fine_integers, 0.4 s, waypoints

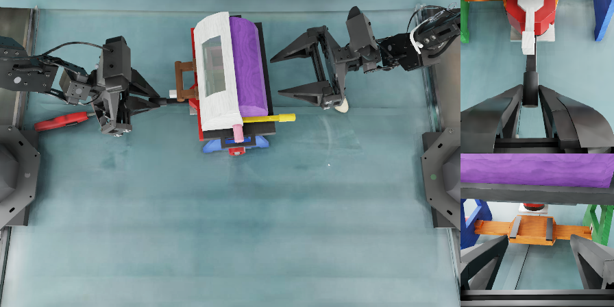R 187 -96 86, -18 98 -10, 98 18 1, 61. L 142 151 64, 8 -72 -69, -99 -10 -1, 14. Camera -155 2 783, 26 0 -97, 1 -100 0
18688,-9557,8588,-11400,-13749,-10386,6113,14228,15127,6399,18476,-16745,7913,1441

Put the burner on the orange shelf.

18654,-9599,8538,-11436,-13746,-10384,6048,14643,14951,6472,18614,-16646,7952,0
